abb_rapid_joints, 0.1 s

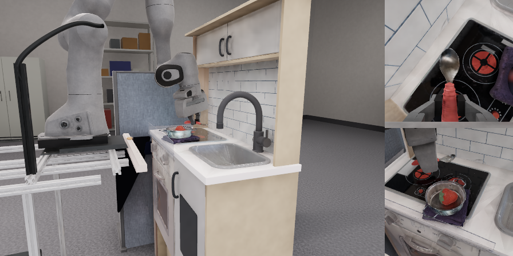R joints 20 26 -4 -150 28 184 87, 428 62 49, 15 -3 -99, -80 -59 -11, 19. Camera 31 -973 215, 34 92 -17, 94 -35 0
MoveAbsJ [20.1,25.7,-4.4,-150.1,28.1,184.0,87.3], vmax, fine, tool0;
g_MoveTo 19.3;

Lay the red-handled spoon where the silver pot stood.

MoveAbsJ [11.7,24.0,-1.6,-151.1,24.0,183.8,81.0], vmax, fine, tool0;
g_MoveTo 0.0;
